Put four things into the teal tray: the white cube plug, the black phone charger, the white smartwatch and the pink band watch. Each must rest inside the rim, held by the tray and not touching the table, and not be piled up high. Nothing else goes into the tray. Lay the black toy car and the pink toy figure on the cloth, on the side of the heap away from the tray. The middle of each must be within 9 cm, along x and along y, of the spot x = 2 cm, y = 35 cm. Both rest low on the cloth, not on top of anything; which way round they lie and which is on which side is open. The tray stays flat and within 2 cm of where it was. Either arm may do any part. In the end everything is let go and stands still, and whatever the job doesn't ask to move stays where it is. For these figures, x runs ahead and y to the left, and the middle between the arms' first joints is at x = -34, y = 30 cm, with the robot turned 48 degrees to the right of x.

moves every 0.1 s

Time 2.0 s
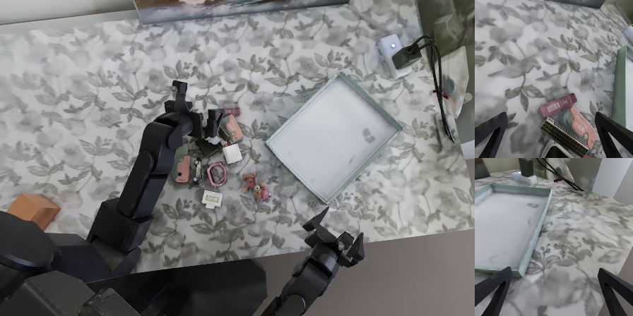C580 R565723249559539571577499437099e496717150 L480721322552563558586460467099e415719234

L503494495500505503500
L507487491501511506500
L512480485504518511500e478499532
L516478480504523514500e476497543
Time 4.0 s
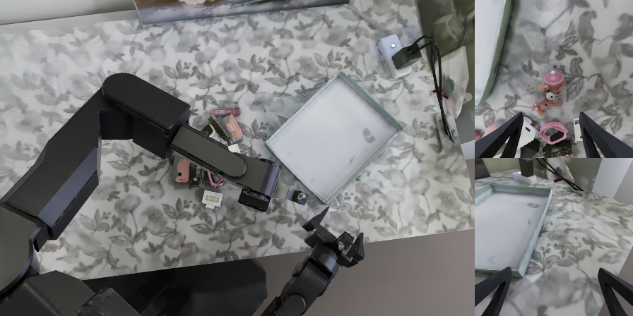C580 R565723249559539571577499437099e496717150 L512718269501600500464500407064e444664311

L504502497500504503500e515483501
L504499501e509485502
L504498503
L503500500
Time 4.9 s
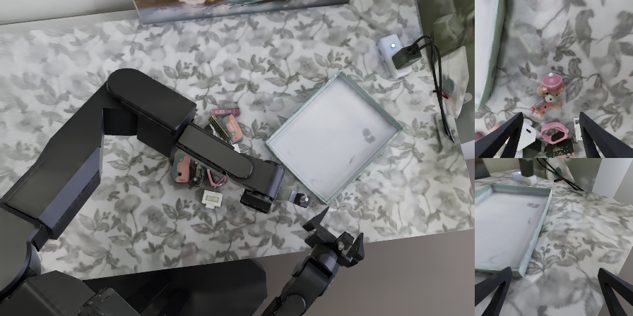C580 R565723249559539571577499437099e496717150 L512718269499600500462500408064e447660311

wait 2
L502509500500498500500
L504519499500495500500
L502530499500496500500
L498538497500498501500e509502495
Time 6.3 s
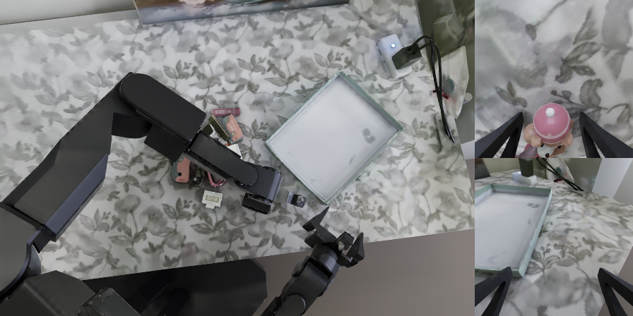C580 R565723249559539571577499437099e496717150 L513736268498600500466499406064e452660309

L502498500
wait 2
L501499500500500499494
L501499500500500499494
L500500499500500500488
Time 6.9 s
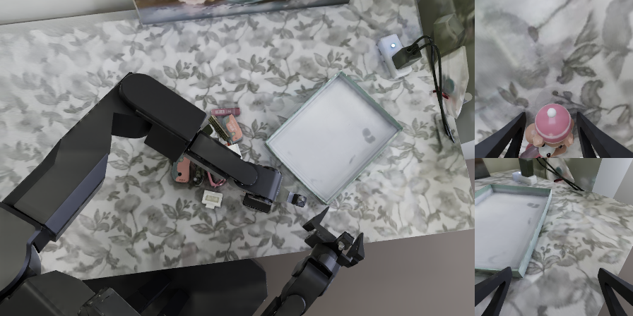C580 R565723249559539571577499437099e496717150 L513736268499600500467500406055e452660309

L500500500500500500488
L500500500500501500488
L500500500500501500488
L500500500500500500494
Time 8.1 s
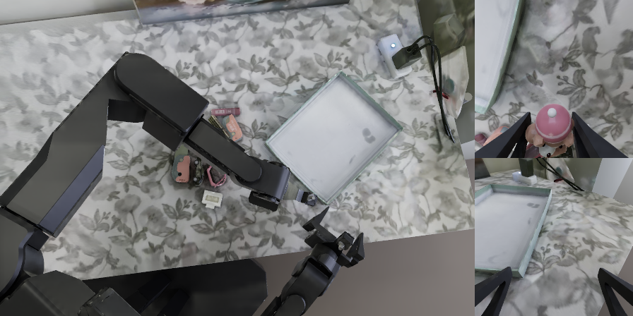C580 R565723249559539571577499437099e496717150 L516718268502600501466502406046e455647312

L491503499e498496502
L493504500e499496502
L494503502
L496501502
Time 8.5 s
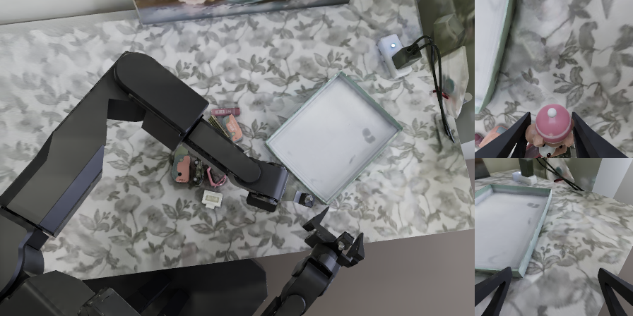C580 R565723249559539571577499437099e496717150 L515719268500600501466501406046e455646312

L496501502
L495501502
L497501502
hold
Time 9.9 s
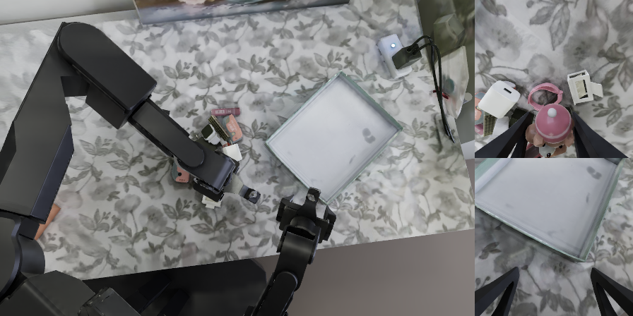C580 R542721262531578555594484470081e510715165 L483719274500600500448500414046e431638322

R445484541480480504494 L433500506499512501500
R439488545480480506490 L435499508500512500500
R439495543477481506494 L435498508500511500500
R452507526466476495491e643357607 L434499508500510501500e426497496
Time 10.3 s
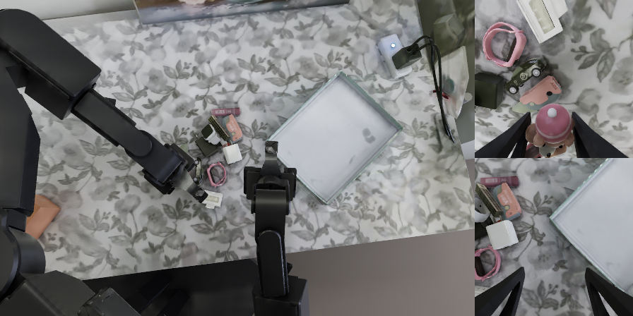C580 R516712281506588547600495498068e533701191 L457719279500600501433500425046e407634325

R452517523459477495495e583362620 L435500509500510500500e422499489
R454519522460479494493e531383615 L450518504499506500500
R467512526468483491500e494409598 L464531503500504501500
R483501529486491492500 L482536497498504502500
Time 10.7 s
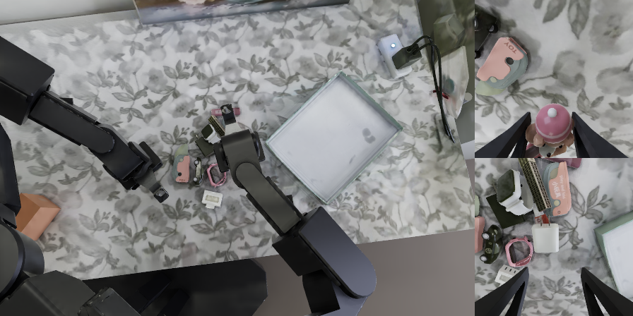C580 R498714291500600508596498528060e549663226 L440725280502600500426501433046e387635322

R483507512490496500500 L490534502e496526496
R494510502494499500500e493485514 L497526505e497524496
R503504503e500481510 L500520502
R503497504 L503510505
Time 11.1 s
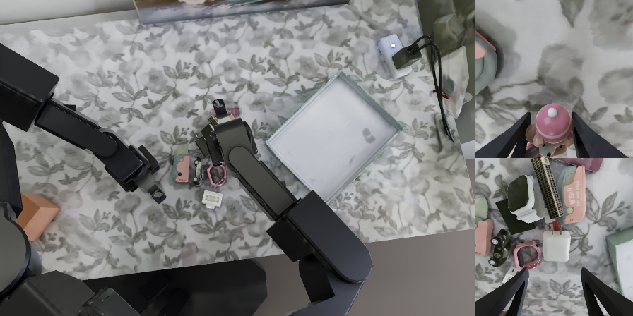C580 R496716292500600501595500530060e546658232 L437734281499600499426498432046e386642321

L504505504
R498502500 L504504501
R498502500 L504503501
R498501501 L502502501
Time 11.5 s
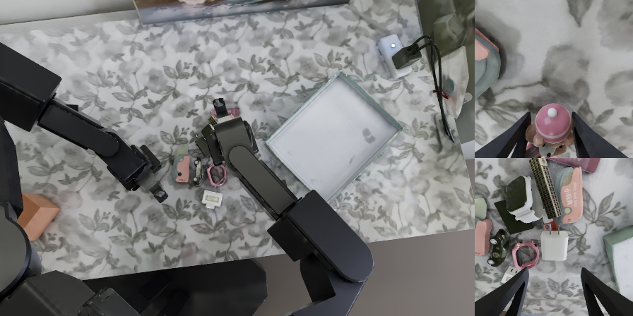C580 R496716292500600501595500530060e546657232 L438734281499600500426499433046e387642321

R498501501
hold
hold
hold
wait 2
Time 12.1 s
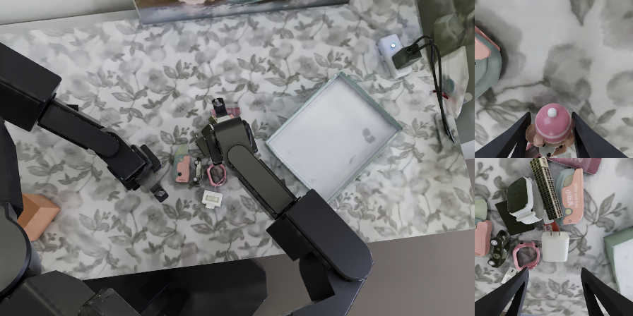C580 R496716292500600501595500530060e545657233 L438735281499600500426499433046e387642321

R500509501 L500500500500500500525
R499518503 L500500500500500500525
R499527501e493500506 L500500500500500500516
R500531499e493499507
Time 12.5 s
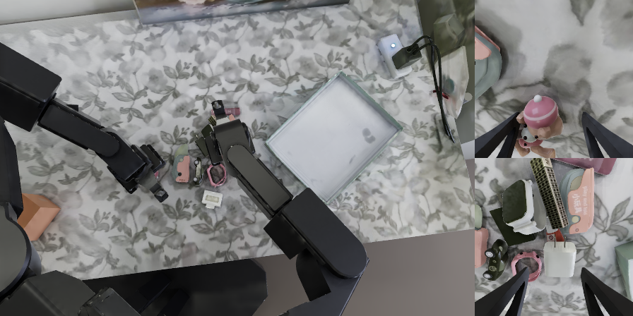C580 R494724293498600501595502530060e543658234 L438735281499600500426499433069e387642321

R505522499499499497500 L500489500
R505514502 L500477500
R501512501 L501462498
R499512499e496495505 L502453500
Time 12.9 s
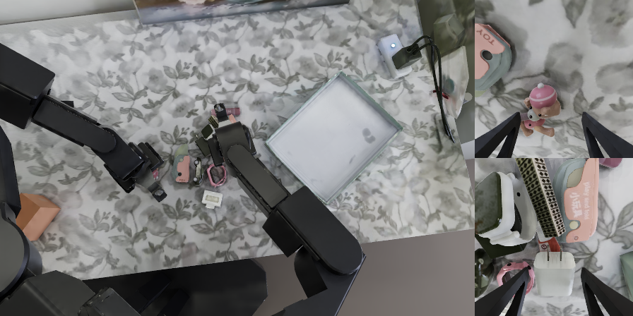C580 R495730293499600500596501529060e542658235 L438726281498600500426498432069e384638320

R499508499e498490506 L502462500e481484495
R504500501 L501473499e485491495
R505495505 L498487497
R502498502 L497494496
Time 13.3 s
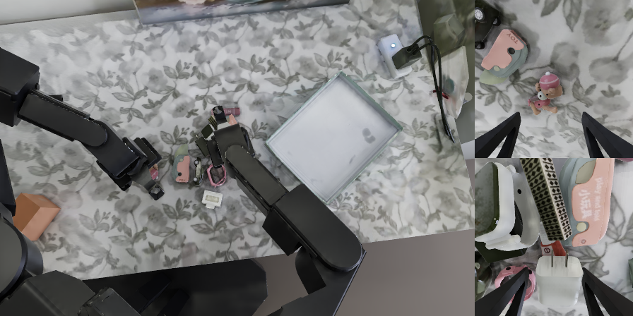C580 R495732293500600500595500530060e541657236 L439718282500600500426500433069e380634319

R502499501 L498496498
R501499501 L498497498
R502499501 L498497498
R501499501 L498497498
R501498501 L498497498
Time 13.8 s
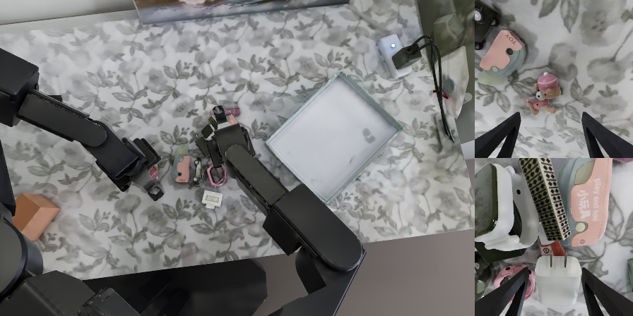C580 R495732293500600500595500530060e541656236 L438718281499600500426499433069e380634319

L499498500
hold
hold
hold
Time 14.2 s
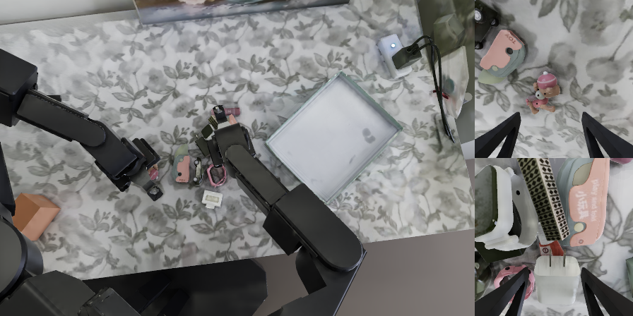C580 R495732293500600500595500530060e541656236 L438717281499600500426499433069e380634319

R500500500500500500494
R500500500500500500494
R500500500500500500488
R500500500500500500488
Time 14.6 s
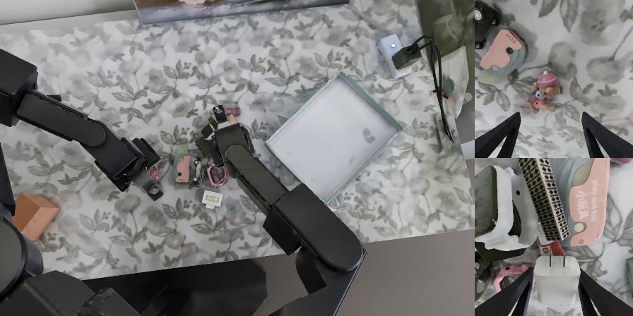C580 R495732293500600500595500530046e541656236 L438717281500600500426499433069e380634319

R500500500500500500488
R500500500500500500488
R500500500500500500488
R500500500500500500494
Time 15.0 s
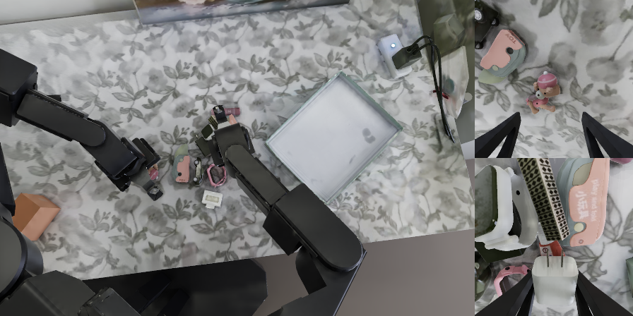C580 R495732293500600500595500530041e541656236 L438717281500600500426499433069e380634319

R500500500500500500494
R500491500500500500494
R500482500500500500504
R499471501
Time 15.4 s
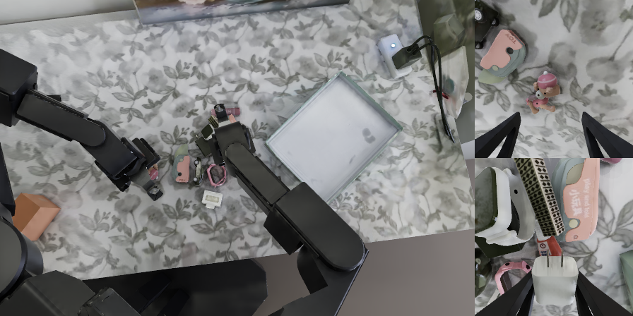C580 R496728293502600499596499530041e542654237 L438717281500600500426499433069e380634319

R497465500
R497471500e507472504
R499480499e505473504
R506491498
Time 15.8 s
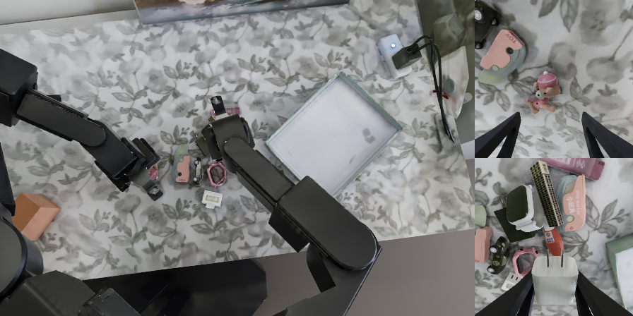C580 R495718295501600501595499530041e543645239 L438717281500600500426499433069e380634319

R500499496
R499503494
R499503495
R499503495
R499503495
R499502495
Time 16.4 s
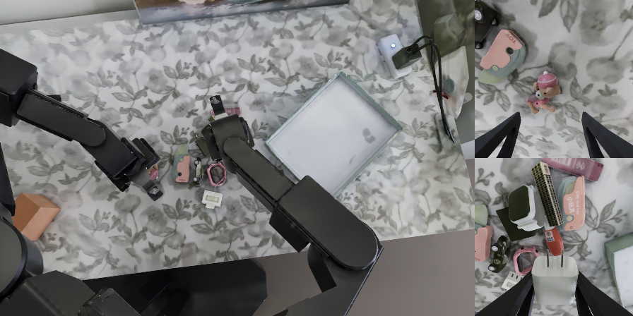C580 R494717294501600501595499531041e543644239 L438717281500600500426499433069e380634319

R501502496
R502501498
R502501499
hold
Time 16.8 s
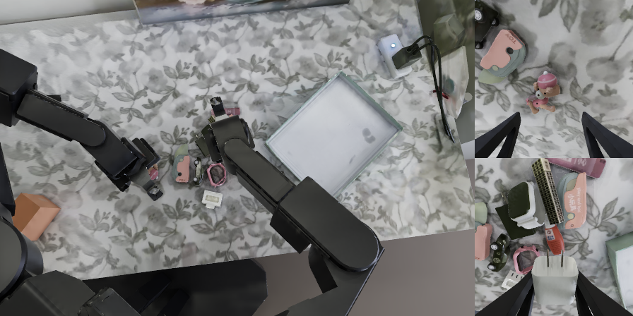C580 R495718293500600500595500531041e544644238 L438717281500600500426499433069e380634319

hold
R513500501500501500500
R525500502500502500500
R549499504500505500500
R565498508501507499500
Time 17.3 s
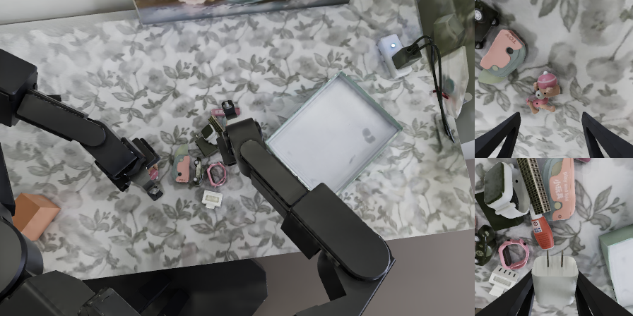C580 R504720291499600499595502531041e549644234 L438717281500600500426499433069e380634319

R578495512502510498500e524482480
R579493514502510498500e521482482
R579494513501508497500
R578498510501509498500
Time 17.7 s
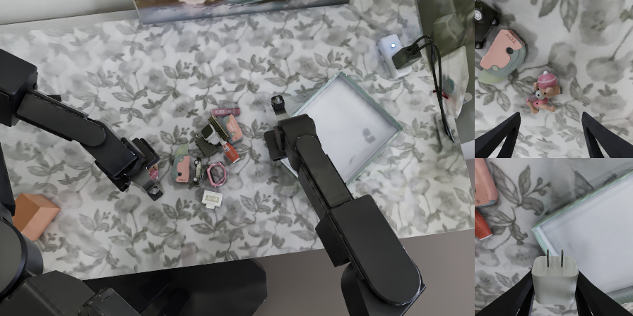C580 R531719294499600499597502524041e556639227 L438717281500600500426499433069e380634319

R580497510501510498500
R581493511502510498500
R581491512502511498500
R581492511502511498500
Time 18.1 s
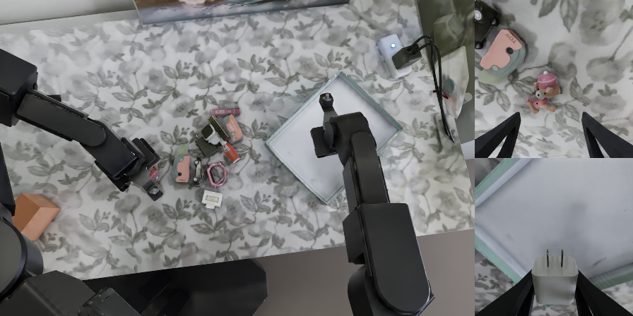C580 R559720295498600499598502517041e557639225 L438717281500600500426499433069e380634319

R570506510502511497500
R556519510501510498500
R522529510500504499500
R507534507500503499500
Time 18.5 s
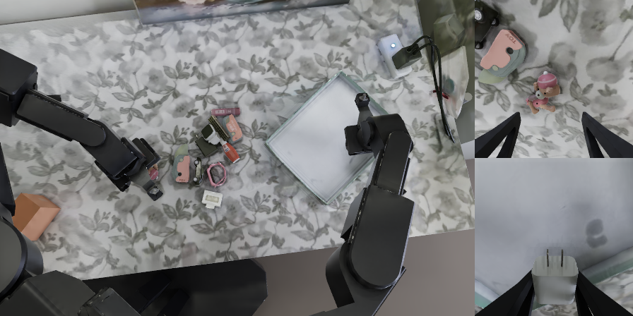C580 R575728297498600501599502512041e549644233 L438717281500600500426499433069e380634319

R506525501499504498500
R509514498500505496500
R508503499500503497500
R504498501
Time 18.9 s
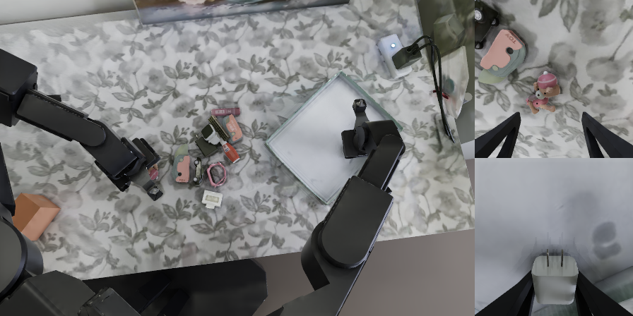C580 R576734296500600501600500508041e541650239 L438717281500600500426499433069e380634319

R501497503
R500497504
R500496504
R499496504
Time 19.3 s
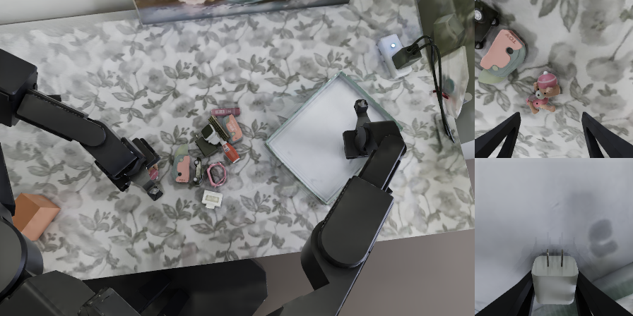C580 R577734296500600501600500507041e541650239 L438717281500600500426499433069e380634319

R497498504
R497498504
R499499502
hold
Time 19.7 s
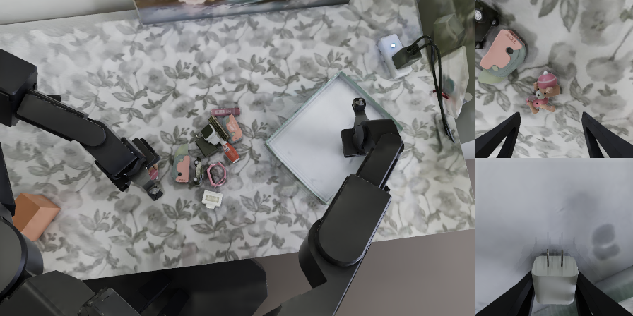C580 R576734297501600501600499508041e540650239 L438717281500600500426499433069e380634319

R502499500
hold
hold
R501499501500500500520
R501499501500500500520
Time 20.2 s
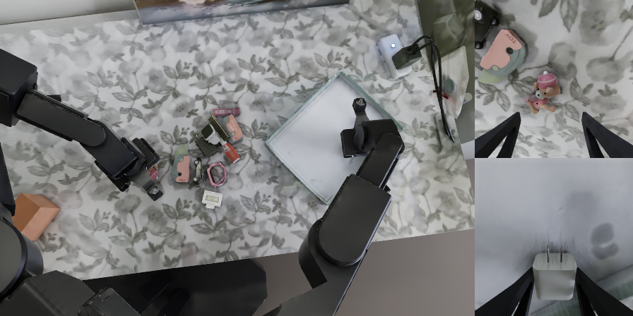C580 R576734297501600501600499508052e540649240 L438717281500600500426499433069e380634319

R500499501500500500514
hold
hold
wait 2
R499488499
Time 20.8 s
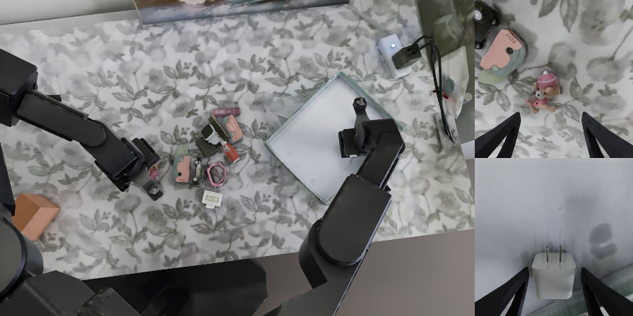C580 R577733297502600500600498507060e542648238 L438717281500600500426499433069e380634319

R499476499
R485459497503497502500e559469453
R473452490502497503500
R440469490501494504494
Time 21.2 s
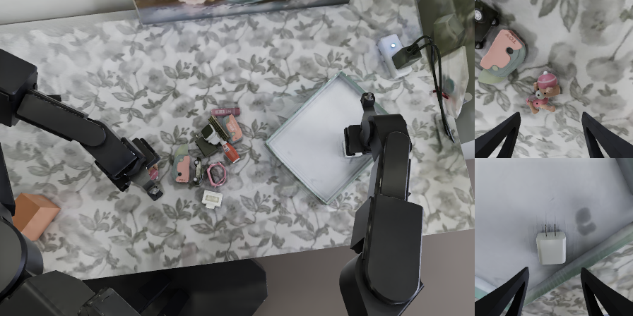C580 R575720295505600500600495503059e556640227 L438717281500600500426499433069e380634319

R418484490501493504494
R406495487501492505489
R406499483500492505493
R415501480500493504491
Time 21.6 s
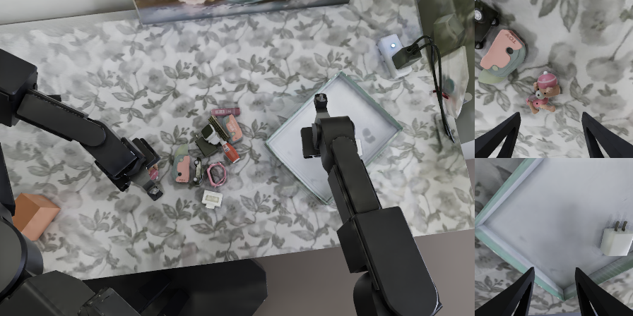C580 R546717293503600501600496506045e560638222 L438717281500600500426499433069e380634319

R423503481500495503495
R422503482499495503492
R420503484499494503495
R416503484499493503492
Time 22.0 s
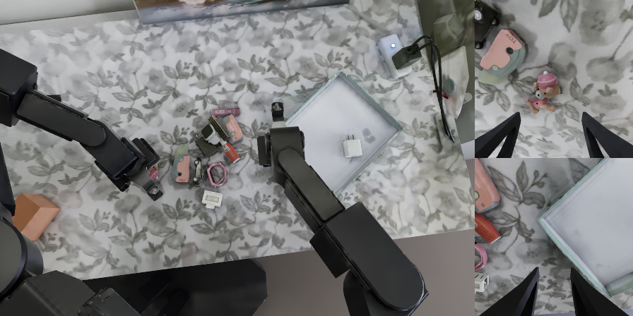C580 R524717289503600502600497505036e557641225 L438717281500600500426499433069e380634319

R420503482499494503495
R431503483499494503493
R441502484499495503500
R459502487499497502500
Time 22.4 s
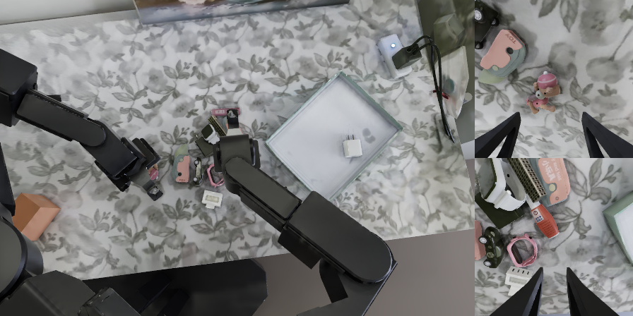C580 R497717285501600502600498509026e548645234 L438717281500600500426499433069e380634319

R469502489499497502500e487499512
R484502492e493496507
R493499495499497500500
R498498498
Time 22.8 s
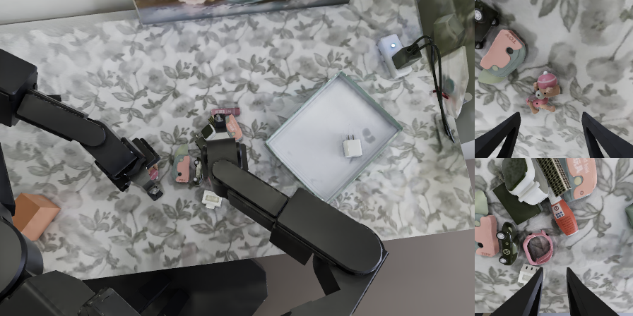C580 R492718283500600500600500510026e545645237 L438717281500600500426499433069e380634319

R498499497
R498500497
R497499497
R497499497
R498500498
hold
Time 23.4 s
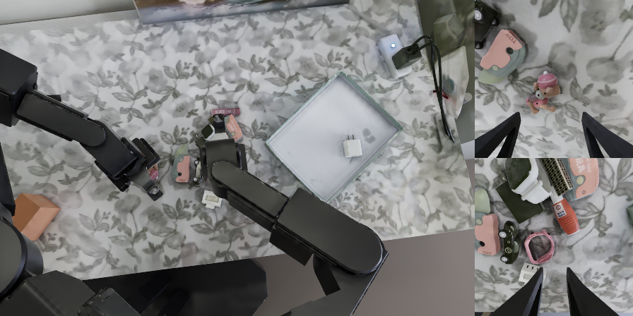C580 R491718283500600500599500511026e545645237 L438717281500600500426499433070e380634319

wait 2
R498510499
R497521499500498500500
R497532499
R499538500
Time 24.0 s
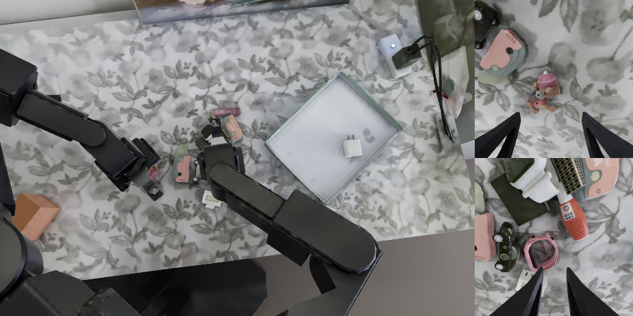C580 R490726282500600501599500514026e544649237 L438717281500600500426499433070e380634319

R502531502
R503524502
R503517504
R502515503
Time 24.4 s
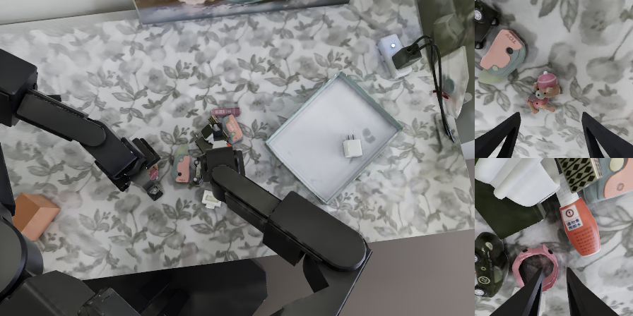C580 R490734282500600500599500514026e542654236 L438717281500600500426499433070e380634319

R501510503
R502506502
R502503503
R502503503
R502503503
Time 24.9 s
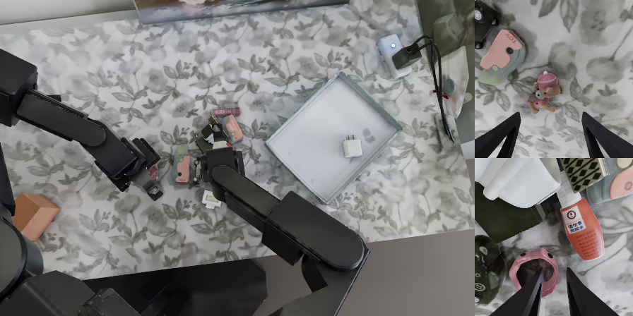C580 R490735282500600500599500513026e541655236 L438717281500600500426499433070e380634319

R502503503
R500503502
hold
hold
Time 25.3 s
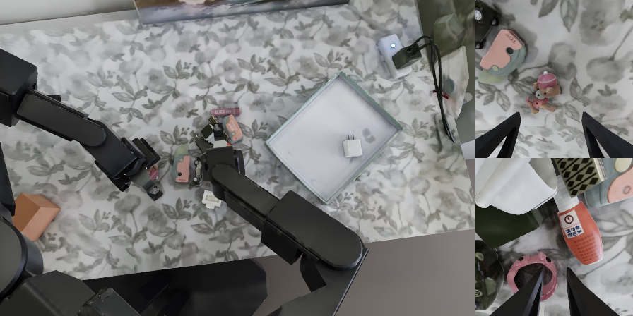C580 R490736282500600500599500513026e541656237 L438717281500600500426499433070e380634319

hold
hold
R500500500500500500494
R500500500500500500494
R500500500500500500488
